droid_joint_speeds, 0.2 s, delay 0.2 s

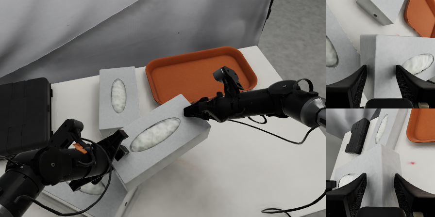R joints 3 97 -56 71 48 -53, 384 -171 174, 46 69 -55, 21 -69 -69, 46. L joints -32 90 -63 -26 38 -35, 314 49 172, 34 -47 -82, 27 -78 56, 50. Camera 29 18 733, 56 -17 -81, -28 -96 0

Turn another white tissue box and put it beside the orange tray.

[-0.34, -0.15, 0.16, -0.03, 0.06, -0.04, 0.55, -0.12, 0.33, -0.45, 0.00, 0.16, 0.08, 0.51]
